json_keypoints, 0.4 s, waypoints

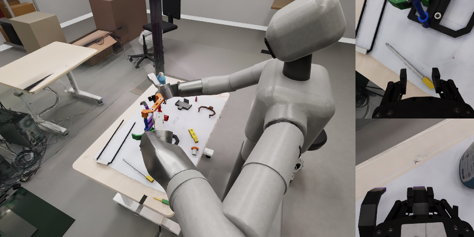R 681 -209 81, 68 -38 -63, -49 -87 0, 20. L 419 216 192, 49 -38 -79, -82 -50 -27, 37. Camera 95 614 844, 32 -65 -69, -90 -44 0
{"right": {"points": [599.8, -163.9, 156.2, 690.8, -191.9, 80.5, 671.5, -226.7, 80.6]}, "left": {"points": [360.1, 260.7, 286.4, 395.6, 201.5, 184.2, 442.4, 229.9, 199.9]}}

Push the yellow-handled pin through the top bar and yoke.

{"right": {"points": [599.7, -163.4, 156.2, 686.0, -200.0, 80.6, 676.3, -217.5, 80.7]}, "left": {"points": [320.1, 273.3, 219.0, 377.0, 217.3, 124.9, 408.5, 264.4, 133.5]}}
